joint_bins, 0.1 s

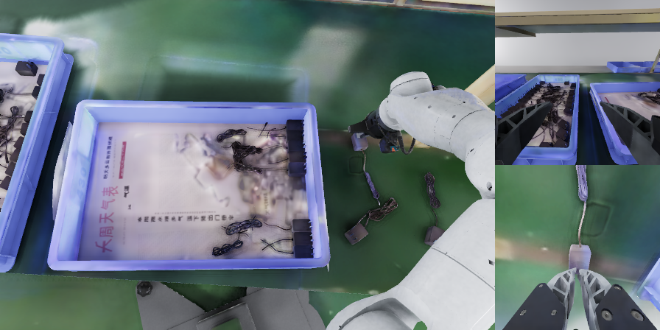R joints -145 31 91 -74 -53 -36 -8, 403 -545 46, 17 -4 -98, 20 98 0, 8. L joints 104 -70 -149 -118 -11 38 -73, 360 410 262, 90 -35 -25, -36 -93 -2, 79. Camera 145 -59 868, 31 -17 -93, -35 -93 5

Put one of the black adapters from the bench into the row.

128 128 128 128 128 128 128 81 128 128 128 128 128 128 128 255
